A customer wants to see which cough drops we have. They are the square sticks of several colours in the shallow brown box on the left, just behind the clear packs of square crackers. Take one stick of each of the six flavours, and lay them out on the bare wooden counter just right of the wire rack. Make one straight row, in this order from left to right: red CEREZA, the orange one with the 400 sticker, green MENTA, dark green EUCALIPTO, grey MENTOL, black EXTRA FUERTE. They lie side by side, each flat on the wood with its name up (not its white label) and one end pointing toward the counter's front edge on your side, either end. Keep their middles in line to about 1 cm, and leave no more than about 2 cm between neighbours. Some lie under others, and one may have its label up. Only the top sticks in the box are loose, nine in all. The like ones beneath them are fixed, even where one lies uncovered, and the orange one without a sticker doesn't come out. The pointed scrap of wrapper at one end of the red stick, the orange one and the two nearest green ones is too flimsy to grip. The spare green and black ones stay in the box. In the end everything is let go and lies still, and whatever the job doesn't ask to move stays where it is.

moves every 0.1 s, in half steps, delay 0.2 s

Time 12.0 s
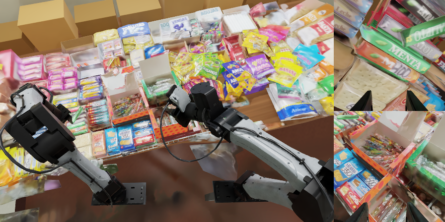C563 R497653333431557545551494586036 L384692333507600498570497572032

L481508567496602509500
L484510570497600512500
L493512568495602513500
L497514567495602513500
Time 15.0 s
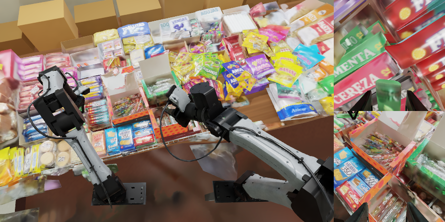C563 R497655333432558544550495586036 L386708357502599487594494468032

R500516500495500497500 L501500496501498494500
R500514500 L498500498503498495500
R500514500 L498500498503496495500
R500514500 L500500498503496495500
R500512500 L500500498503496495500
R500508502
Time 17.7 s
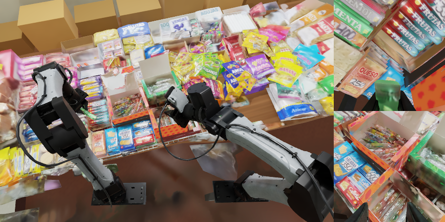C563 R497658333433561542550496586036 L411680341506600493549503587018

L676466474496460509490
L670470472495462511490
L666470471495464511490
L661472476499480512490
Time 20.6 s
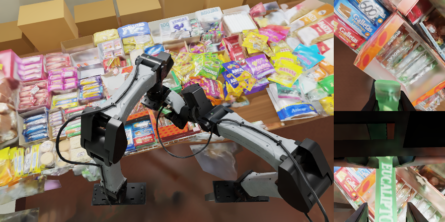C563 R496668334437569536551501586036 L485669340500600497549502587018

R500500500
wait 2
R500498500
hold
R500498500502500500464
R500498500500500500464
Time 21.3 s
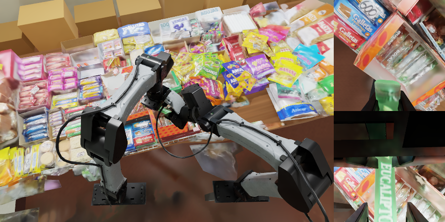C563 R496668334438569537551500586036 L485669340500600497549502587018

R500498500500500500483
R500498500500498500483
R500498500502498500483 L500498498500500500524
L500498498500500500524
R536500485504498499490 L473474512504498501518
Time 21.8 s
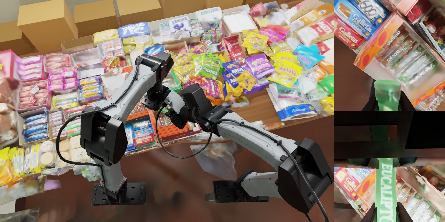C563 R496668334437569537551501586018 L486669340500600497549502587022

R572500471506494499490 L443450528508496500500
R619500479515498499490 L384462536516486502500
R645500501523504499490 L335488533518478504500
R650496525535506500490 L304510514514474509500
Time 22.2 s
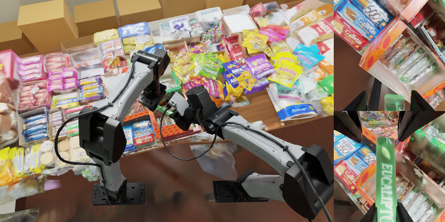C563 R505667332438568539552498585018 L478664343501600499545501589040

R644492536541504501490 L297526502510474512500
R654480555547514500490 L300534488503470513481
R666474565548526498490 L302534479497464512481
R683476563544536495490 L302532477498456510491
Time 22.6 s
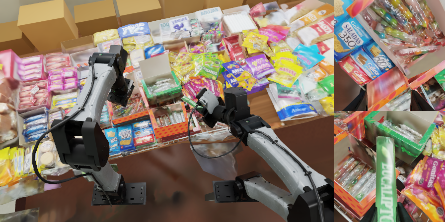C563 R533663343445557562564481574018 L445666346498600506524494597031

R692482559538540494490 L301532482502452511500
R681534534517538496490 L306542477496450507500
R667588515498536500490 L311550474491450504500
R646626508482530506490 L334562463486456497500
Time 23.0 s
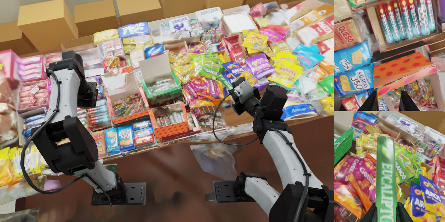C563 R568656357469537587580461545018 L412670342492599507494493600022

R634634513479526510490 L351570451481462494500
R608646510476520515490 L384590468478476489500
R590650510475516519490 L408604492478486487500
R572652508473512521490 L447616498477494485500
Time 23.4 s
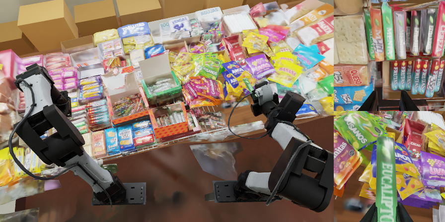C563 R593678360485547587590469532018 L387680336495600497469501595022

R563658504472512525490 L472620496477498483500
R557656500472510523490 L485580493484500488500
R556654498474510523490 L487542493491500496500
R535596498486506515490 L486512497
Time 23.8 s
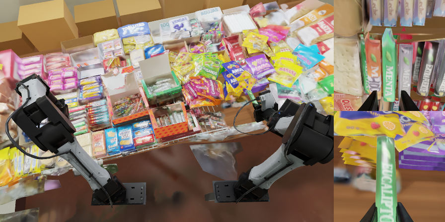C563 R604707362486561578595486528018 L382698336505599485467516593022

R515542495496502509490 L484506498
R503502497 L487508495
R504496499 L489510493
R501500494 L492512492
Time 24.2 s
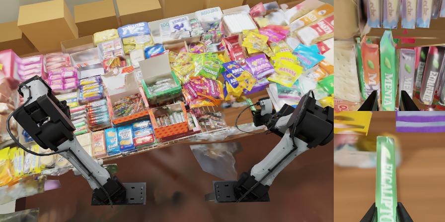C563 R609719362485566574596493526018 L381698336505599485467516593022

R499500494 L493510494
R499500494 L497508497
R497502493 L498504500
R495504495
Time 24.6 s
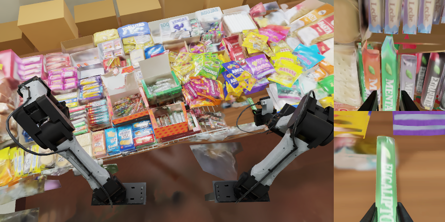C563 R609718362484565575596494526018 L380699335505598483467517593022

R495506495
R495506495
R497506493
R497504495
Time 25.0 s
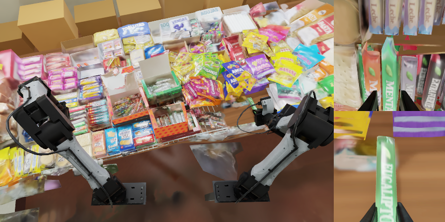C563 R609718362483564575596494526018 L380700335505598483467518593022

R497504495
R503510488 L500512498498500498500
R508512483496500501490 L501524494495500495500
R505516485 L504528493493500492500
R500514490496500501490 L503526495495500495500
R492522490495498505490 L505516497497500495500
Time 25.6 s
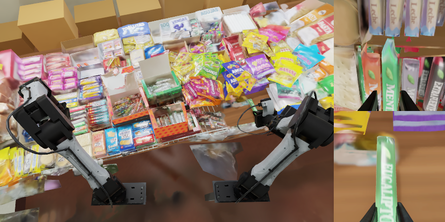C563 R610719360484565574597495525018 L380703335507598481467520592022

R490526490493498505490 L505510497
R489532485490498506490 L498512498
R489534485490500506490 L493514494
R492526490493500505490 L491516494
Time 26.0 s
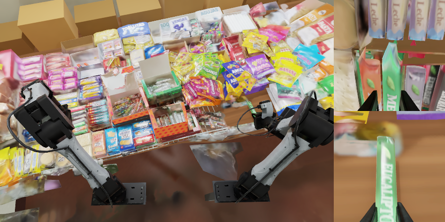C563 R608724358481567572596499526018 L381704334508598480468522592022

R495518495 L489514493
R498508498 L491512496
R498508498 L490510498
R498506498 L493510496
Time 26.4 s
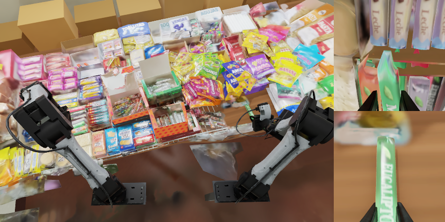C563 R607726357480568571596501527018 L379706333509597479468523592022

R498506498 L493510496
R500506498 L495510495
R500504500 L495510497
L495510495
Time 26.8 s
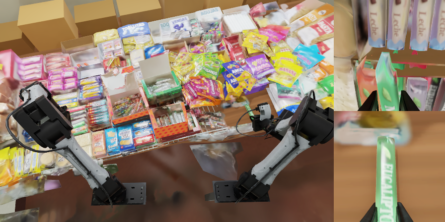C563 R607726357480568571596501527018 L379706333509597480468522592022

L495510495
R500502500498500500514 L495510495
R498502502498500500508 L495510495
R498488510502498498506 L497510495
R502476517506498493500 L497508495
R508446528513498489500 L497508495
R518418539518498484500 L497508495
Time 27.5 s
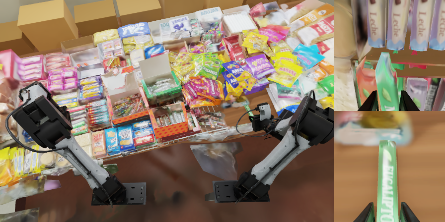C563 R607726357479568570596502527026 L379706333510598480468522592022

R518420539518498484500 L497508495
R513432534515498487500 L497508495
R507454524510498490500 L497508495
R505462522510498492500 L497508495
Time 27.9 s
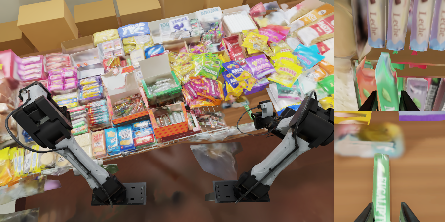C563 R609721359481566573596497527026 L379706333510598480468522592022

R505460522510498492500 L497508495
R505460522510498492500 L497508495
R506464520508498492500 L497508495
R505476513505500495500 L497508495
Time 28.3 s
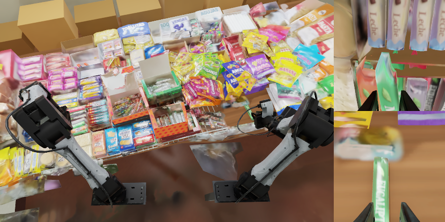C563 R609719360482565574596496528026 L379706333510598480468522592022

R505490507 L497508495
R503496503 L497508495
R503498503 L497508495
R503498503 L497508495
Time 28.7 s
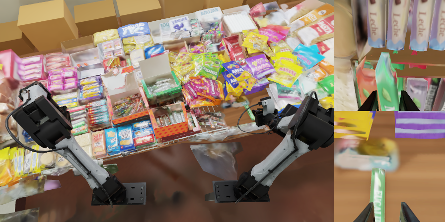C563 R609716362483564575596493528026 L379706333510598480468522592022

R502498502 L497508495
L497508495
L497508495
L497508495
L496508499
L495510503
L495510503496500501479
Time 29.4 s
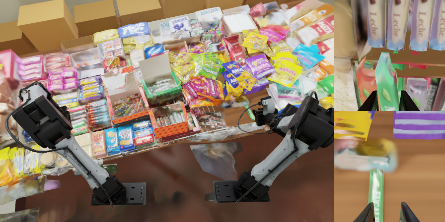C563 R609716362483564575596493528026 L379706333510598480468522592022

L498510498496500499479
L501508496496498499485
L501508496496498501485
L501508496496500501485
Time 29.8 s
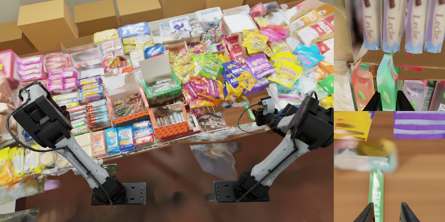C563 R609716362483564575596493528026 L378707334510598480468522592016

L501508496
L501508496
L501508496
L501508496
L501508496
L501508496
L501508496
L501508496
L503508497
L503508497
L501508496
L501508496
R488468479492500507500 L498492502499498504490
R476436460483502513500 L495476505503498507490
R447406427476506515500 L490450510508498512490
R424404399471510518500 L484424515513500515490
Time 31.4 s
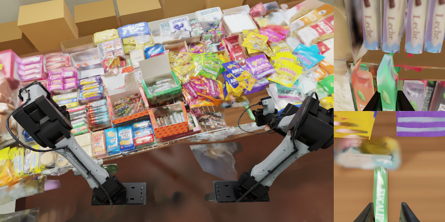C563 R607712359480567571596499528026 L378707334510598480468522592016

R409408394474512517511 L482402518518500520490
R414404409481514510511 L479378522523498524490
R420394447502510498505 L523354509531508517490
R423390477517506489500 L567342492533516507490
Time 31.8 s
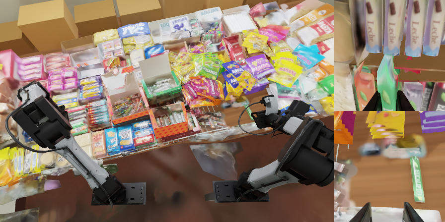C563 R593691344478574564597509524036 L376703334506598482467519593016

R405414493518498492500 L623360482522524501490
R390440496513494497500 L656390490511530498490
R368470495505486503500 L692428493496530491490
R356480495503482503500 L707450493488528489490
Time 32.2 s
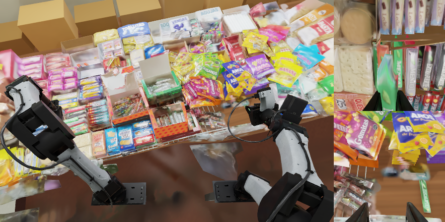C563 R576667344479562575595495530036 L385683331498600492473507596016

R338486491503472505500 L701458489488526491490
R331486487503468505500 L693458488491524496490
R325492477499462506500 L685454486493528496490
R321490475499458506500 L682454483491530496490
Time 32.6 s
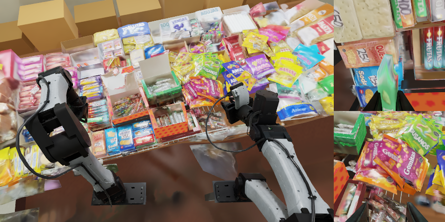C563 R545659343460555574586493551036 L416680332500598482495518598016

R320492472495456503500 L677456480488532497490
R323494469492454498500 L675456477488534497490
R327500466491456494500 L671458495495536497490
R331502469492458492500 L669462513499540494490
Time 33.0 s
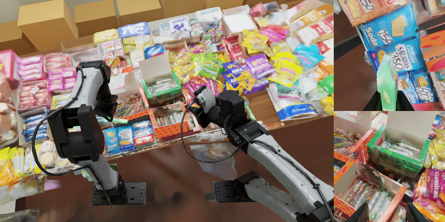C563 R512655335437553557565495576036 L443676330494596472518529594016

R392522486492476492500 L677476533506542491490
R452542504490492490500 L685480545513544489490
R491550512488502489500 L630480525510526490490
R497546516490504490500 L570478499504510491490
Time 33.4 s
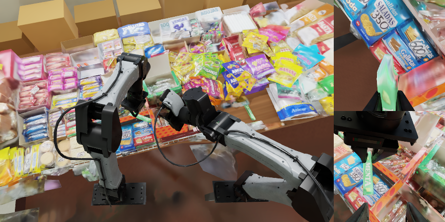C563 R491656330429556542549497587036 L470674338487597478543526586016

R497534514493504492500 L526476485500498492490
R497526512495504493500 L518476485499496494490
R499520512497504493500 L518476484499496494490
R498520510497502495500 L516478481499496494490
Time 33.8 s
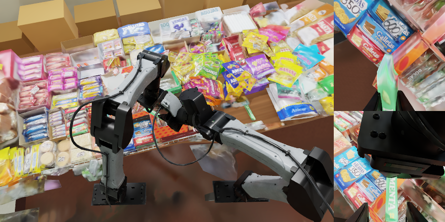C563 R490659330430559541549498587036 L477674340487597480549524584016

R498518510497502495500 L518482485499498494490
R498520510497502495500 L513482489501498494490
R498516508 L510484494
R501508506 L507486495
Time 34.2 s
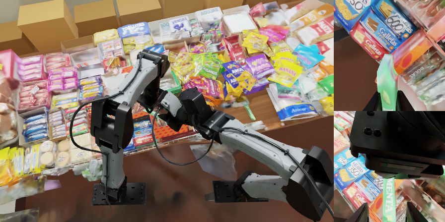C563 R490661331431560541549498587036 L478673338488597478547525584016

R501500504 L505486497
L502490498
L500494500
hold
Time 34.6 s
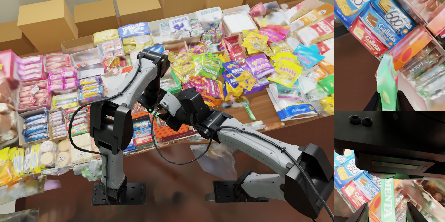C563 R490661331432561541550498587036 L479672338490597480548523585016

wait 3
R500536500493498492500
R502572500487496487500
R502576500485496486500
R503560497488496489500
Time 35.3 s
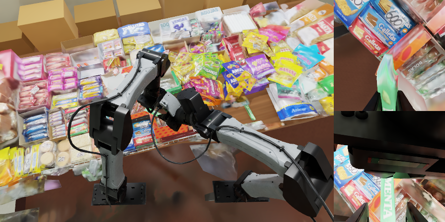C563 R490666332434564539550499587036 L479671338490597480548523585016

R505530495493496494500
R505516495 L500502500
R505512495
R505512495
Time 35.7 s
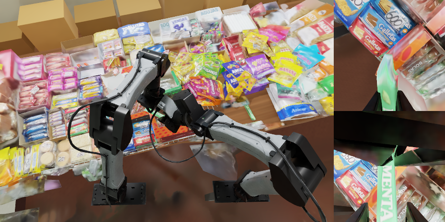C563 R490672332436568536550501587036 L479671338489597480548523585016

R505512495
R505510495
R503510495
R503508495
R503506495
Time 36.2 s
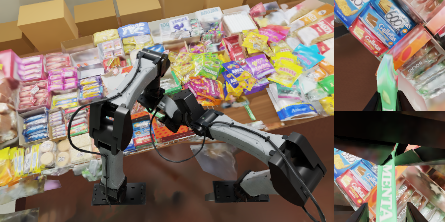C563 R490672332436568535548501587036 L479671338489597480548523585016

R503504495
R503502497500500500464
R502502498502500500464
R500502498500500500485
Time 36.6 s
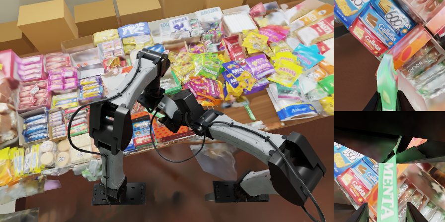C563 R490672332436569534548501588016 L479671338489597480548523585016

R501502496500500500485
R502502498500500500485 L500502500500500500525
L500500500500500500525
R536500485502498498490 L476480523509498498519
R569492476506498499490 L453458547517496498500
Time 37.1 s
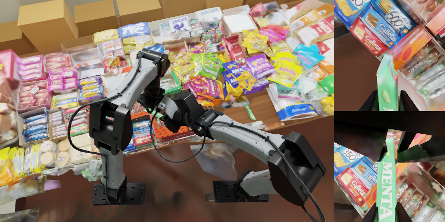C563 R490674331437570534548501588016 L479671338489597480548523585040

R613482488516504500490 L393468550527488498500
R633470511526508502490 L338488540531478501500
R638462535538510504490 L300506517526474504500
R632460544542506505490 L293516499521476507500
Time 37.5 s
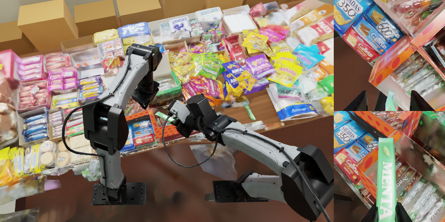C563 R508674330439569540553497585016 L468667346496600493541508591040

R638446561550514505490 L299524482513472505488
R645434577556524504490 L303528464507468504488
R662430581555534500490 L305526467510460502494
R675434578552540495490 L307526476516454502500
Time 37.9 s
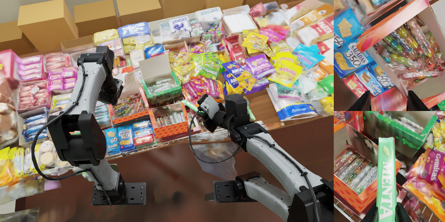C563 R535668341446554565566479572016 L434669347495600505520496598029

R674480555532540493490 L312526469513452499500
R666530535513538495490 L318532453505452495500
R652584526494534501490 L352564420487456485500
R643598530489530506490 L379588401476460478500
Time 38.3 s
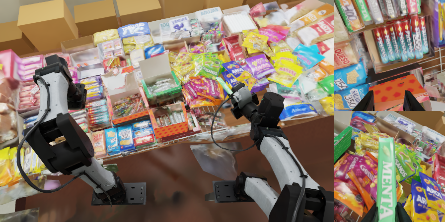C563 R567662354470537588582463544016 L401671342491599513489486598029

R618620524479524512490 L408602434474474478500
R598636520474520515490 L422608474478484479500
R579646515471516518490 L451614497478494479500
R573646514471514520490 L477618495479498477500
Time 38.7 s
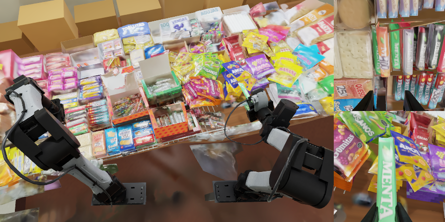C563 R589686356483548586591473532016 L382685332499600501469499595029

R567646513471514520490 L490580490483498484500
R565642512473514519490 L492544488490498490500
R546584516485508511490 L490514492
R529530517 L489508493
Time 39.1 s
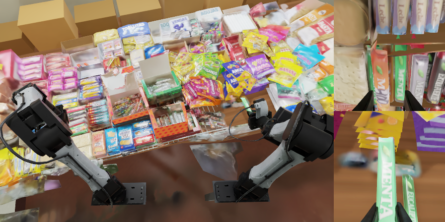C563 R599714355483563575596493527016 L381699332508599492469511594029

R518492522505500497490 L492512490
R514490520505500497490 L492514488
R511492515 L494514490
R508494510 L497512493
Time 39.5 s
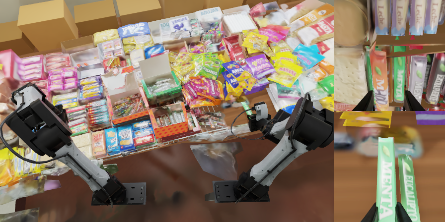C563 R601719356483565574596495526016 L380698332508599492468510594029

R505498505 L499506496
hold
hold
hold
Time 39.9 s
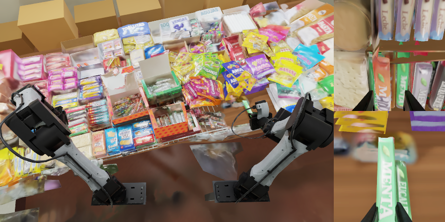C563 R603718357484564575596494526016 L379700331510599491468512594029

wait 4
R493520494497500505490 L503518495502502498500
R486540491492500508490 L505536487505504497500
R483548484488500510490 L513548480499502494500
R485540484490502508490 L522552474492502488500
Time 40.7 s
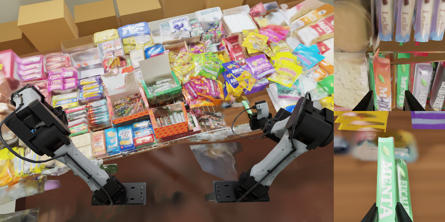C563 R602721356482566573596497526016 L378701331509599493469510594029

R491522494495502503490 L520542484492502490500
R493514496 L519534488494502490500
R496506501 L514522491497502495500
R494504499 L512514492
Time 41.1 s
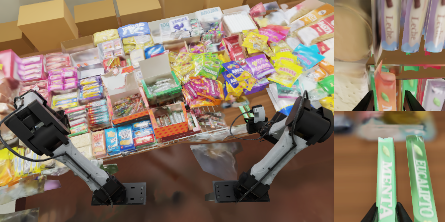C563 R600726354480568570597501526016 L380706329513599490470514594029

R494504499 L512512492
R494504499 L512512490
R496502499 L512510492
R496502499 L510506494
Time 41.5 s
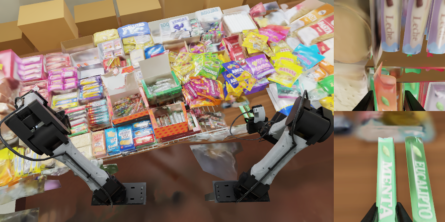C563 R600726354480568571596501526016 L380707328513599490470514594029

L504502499
hold
R496502499498500500514 L502498502500500500472
R494500501498500500508 L502498502500500500472
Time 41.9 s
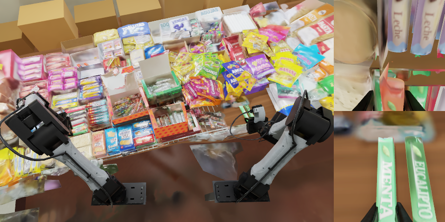C563 R600726354480568571597501526016 L381708327515598489470515594029

R496486509502500498505 L497484503503500503484
R498472516505498495500 L492470508507500508484
R504444528512498490500 L487444513511500513484
R511416541522496484500 L482418518518500518490
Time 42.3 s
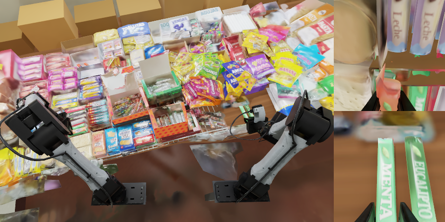C563 R600726354480568571597501526024 L381708327515598489470515594017

R501394513510500492500 L479398522521500523490
R481390475491502504500 L479392522523500524490
R448388429475508513500 L525390497517506514490
R426390402468514513500 L571384475511512505490
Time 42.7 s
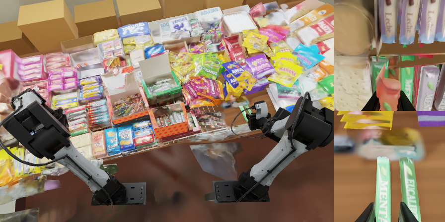C563 R599715354479569570596502526024 L379697330506600497470505595017

R418382406478514505512 L616392477504516501490
R424372426493514496512 L641406494502522502490
R428356474520504486506 L664436508494522499490
R427348506537496480500 L675456504489516493490
